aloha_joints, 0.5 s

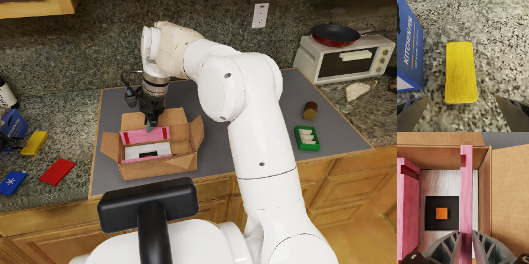R joints 45 -95 -70 -59 98 15 71, 503 6 168, 1 25 -97, 100 0 1, 12. L joints -30 -30 54 -59 -93 30 -31, 605 479 85, 63 -17 -76, -25 -97 0, 71. Camera -118 -31 735, 71 -14 -69, -19 -98 0
[-0.525, -0.519, 0.947, -1.023, -1.625, 0.518, -0.536, 0.84, 0.791, -1.654, -1.217, -1.029, 1.710, 0.264, 1.235, 0.14]

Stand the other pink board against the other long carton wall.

[-0.525, -0.519, 0.947, -1.023, -1.625, 0.518, -0.536, 0.85, 0.774, -1.651, -1.215, -1.052, 1.715, 0.255, 1.198, 0.00]
